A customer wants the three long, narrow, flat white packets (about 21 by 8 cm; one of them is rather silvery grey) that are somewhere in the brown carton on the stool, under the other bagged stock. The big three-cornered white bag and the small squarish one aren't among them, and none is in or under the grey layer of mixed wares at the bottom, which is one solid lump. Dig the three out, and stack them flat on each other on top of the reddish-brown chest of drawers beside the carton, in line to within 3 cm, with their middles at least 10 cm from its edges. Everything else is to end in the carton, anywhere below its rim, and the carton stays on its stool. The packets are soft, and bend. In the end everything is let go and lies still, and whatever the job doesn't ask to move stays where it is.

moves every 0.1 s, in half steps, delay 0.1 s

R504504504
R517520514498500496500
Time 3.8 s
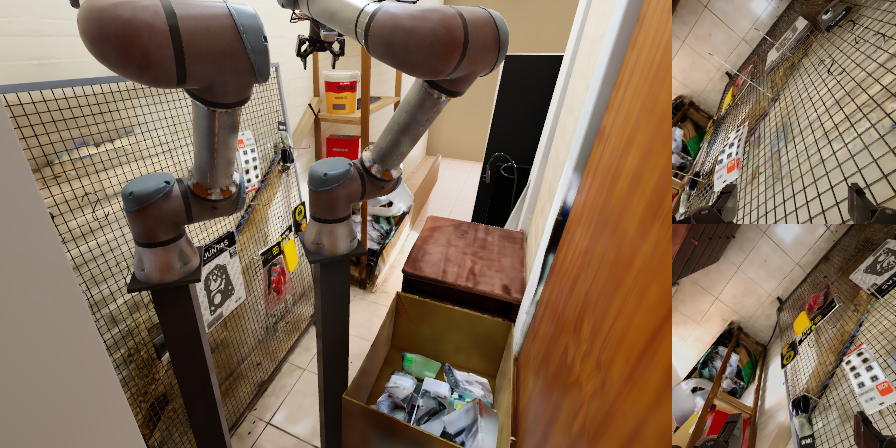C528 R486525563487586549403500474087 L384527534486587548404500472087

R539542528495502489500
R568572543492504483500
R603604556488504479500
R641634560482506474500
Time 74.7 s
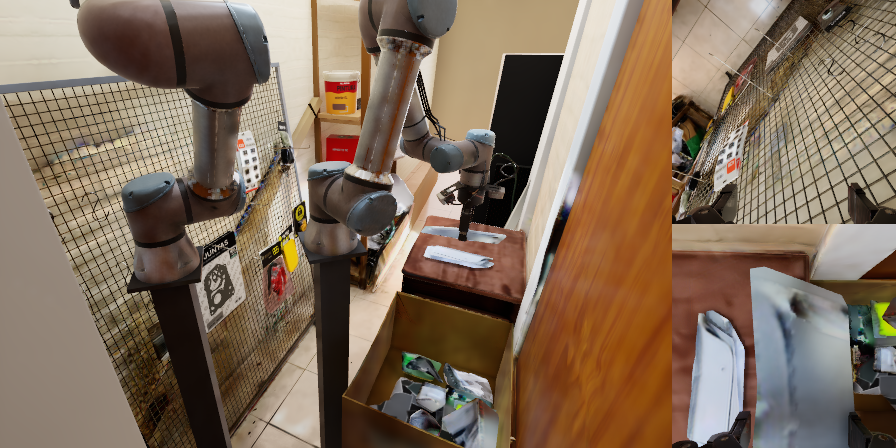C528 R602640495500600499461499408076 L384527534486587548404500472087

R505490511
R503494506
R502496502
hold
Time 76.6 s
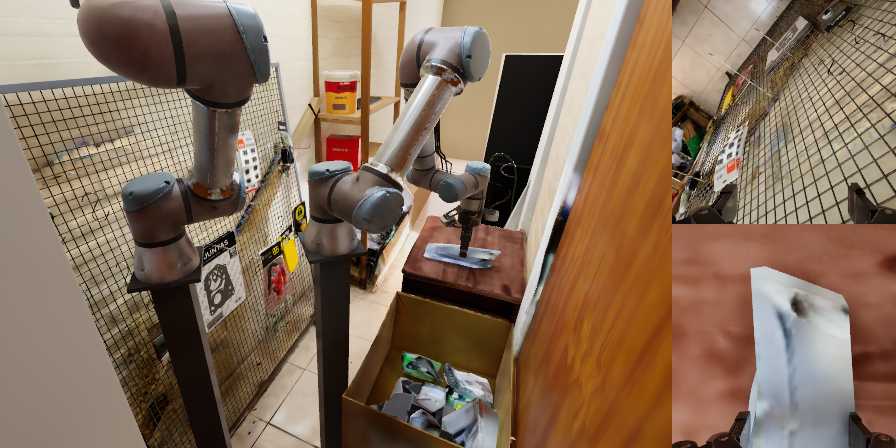C528 R614674520500600499463499407076 L384527534486587548404500472087

R500510504
R500506502
R500504502
hold
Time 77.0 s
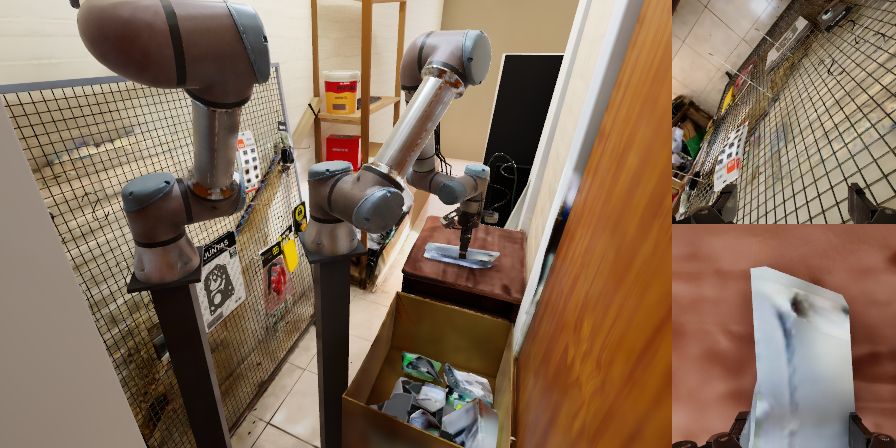C528 R614675521500600499463499407076 L384527534486587548404500472087

hold
R500500500502500500514
R500500500502500500512
R500500500500500500512
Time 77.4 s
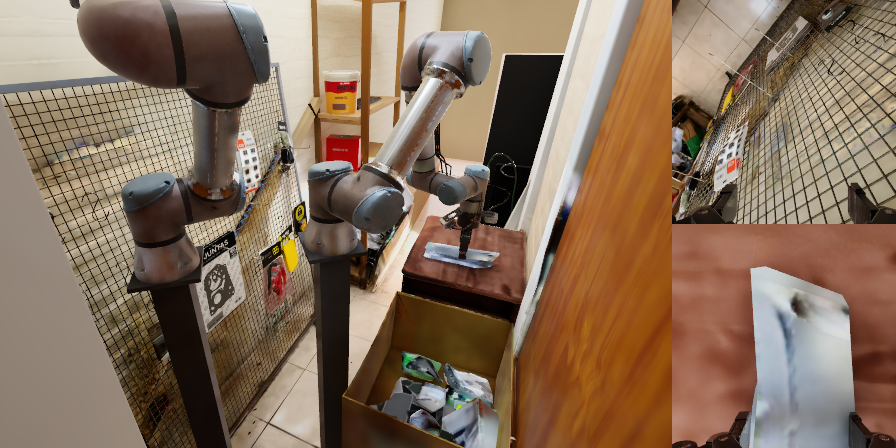C528 R614676521500600500463500407076 L384527534486587548404500472087

R498502498500500500512
R492458495500500500510
R486414495
R460380494
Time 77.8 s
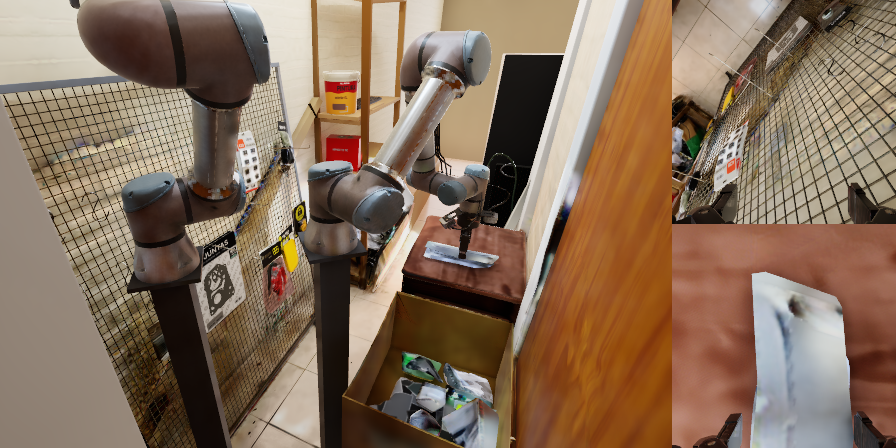C528 R614674521500600500463500407088 L384527534486587548404500472087

R438360494
R416354494
R404354493
R422390494
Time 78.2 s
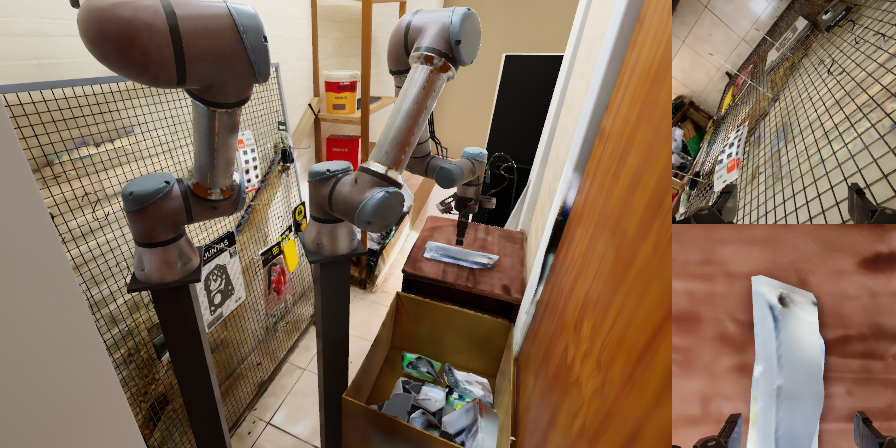C528 R607657520500600500463500407088 L384527534486587548404500472087

R444424495
R468458497
R484478498
R492490499
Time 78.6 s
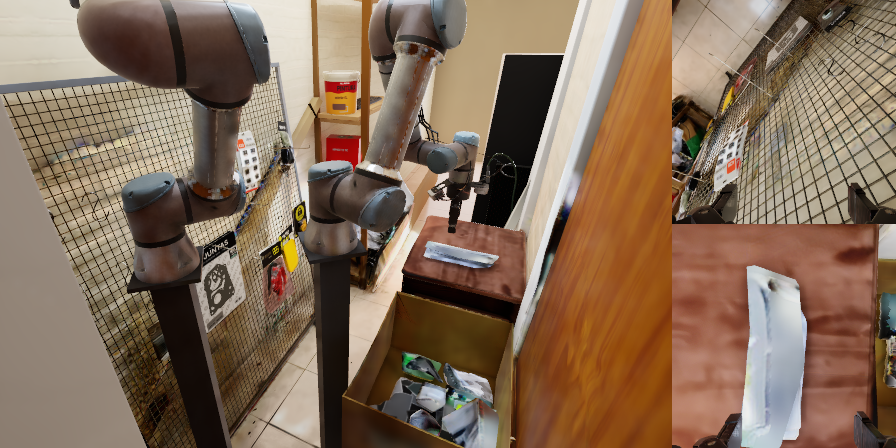C528 R600648519500600500463500407088 L384527534486587548404500472087

R496494502
R498496502
hold
hold
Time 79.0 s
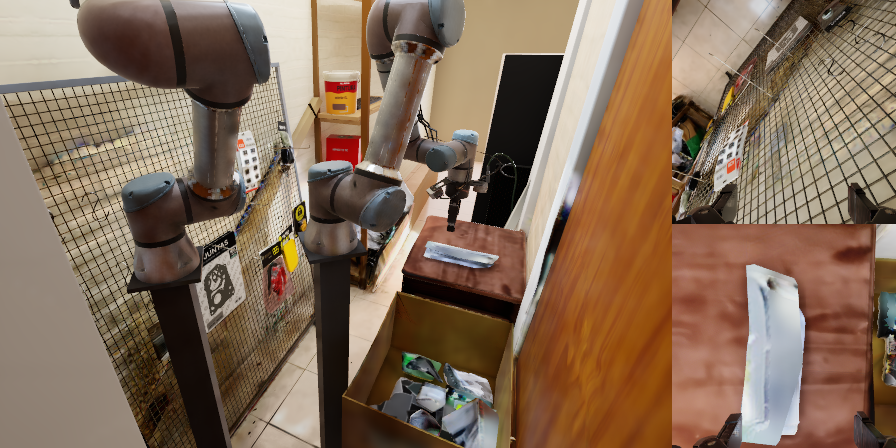C528 R600647519500600500463500407088 L384527534486587548404500472087

hold
hold
hold
hold
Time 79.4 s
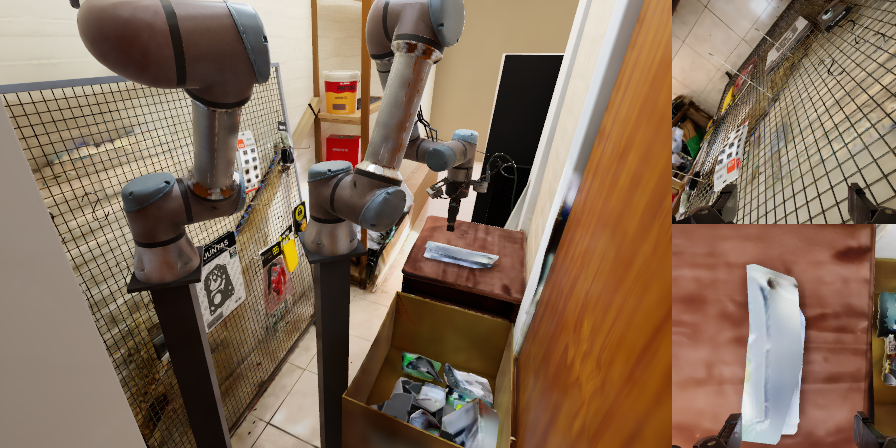C528 R600647519500600500463500407088 L384527534486587548404500472087

hold
hold
hold
hold
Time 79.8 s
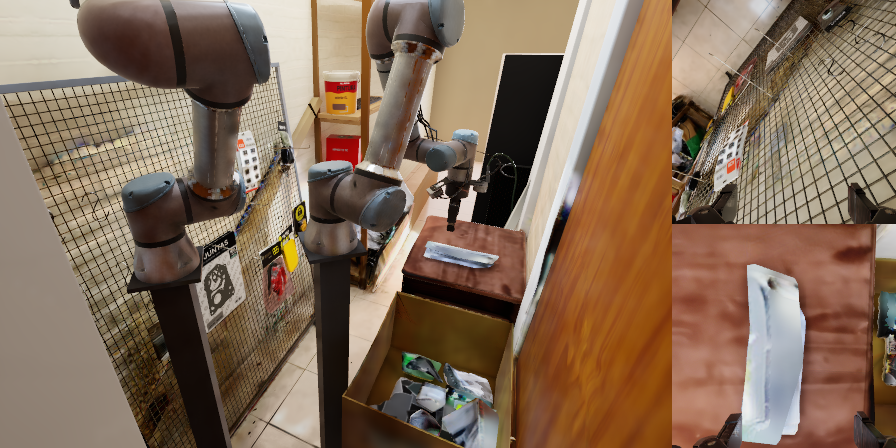C528 R600647520500600500463500407088 L384527534486587548404500472087

hold
hold
hold
hold
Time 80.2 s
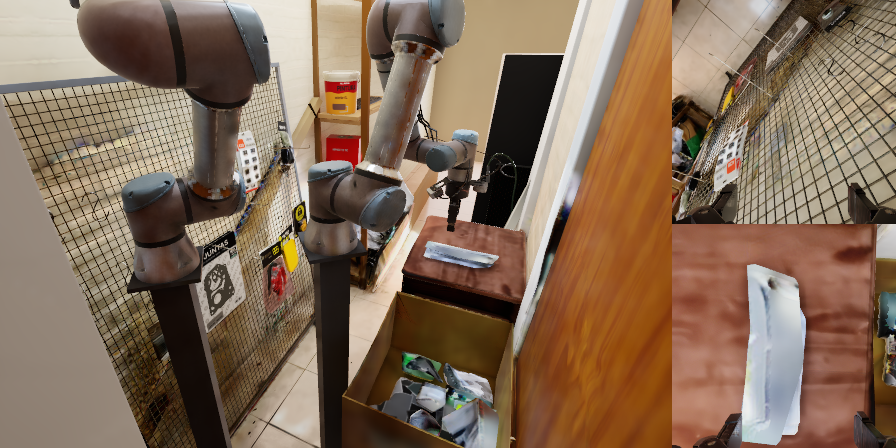C528 R600647520500600500463500407088 L384527534486587548404500472087

done
